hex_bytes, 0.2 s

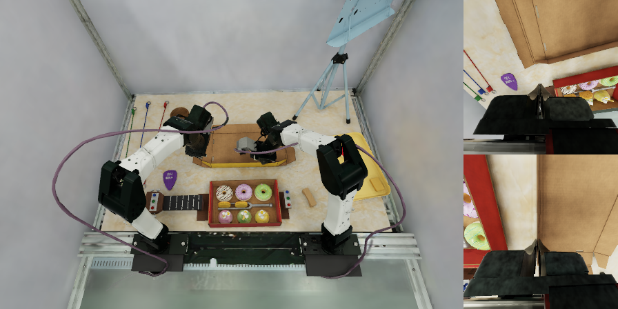R 88 913 483, -43 90 2, 0 -3 100, 3. L -157 828 468, 9 94 33, 97 0 -26, 0. Camera 960, -4 87 50, 100 4 0

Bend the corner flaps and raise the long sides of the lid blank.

7FD79C80280C7FD807FFF800800800800800800FFF
